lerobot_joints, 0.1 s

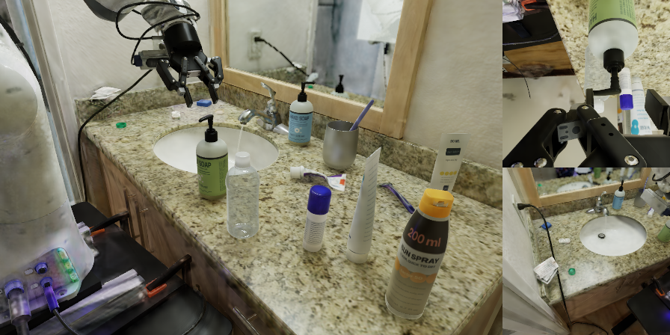R joints -13 -19 30 -144 -28 101 131, 339 -36 206, -21 -66 -72, 96 -29 -2, 54. Camera -100 -578 400, 66 60 -45, 68 -73 1
{"j1.pos": -12.8, "j2.pos": -18.9, "j3.pos": 30.4, "j4.pos": -144.5, "j5.pos": -27.7, "j6.pos": 100.7, "j7.pos": 131.3, "grip.pos": 62}

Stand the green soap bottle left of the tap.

{"j1.pos": -14.7, "j2.pos": -17.0, "j3.pos": 29.8, "j4.pos": -149.1, "j5.pos": -30.8, "j6.pos": 107.3, "j7.pos": 134.4, "grip.pos": 61}
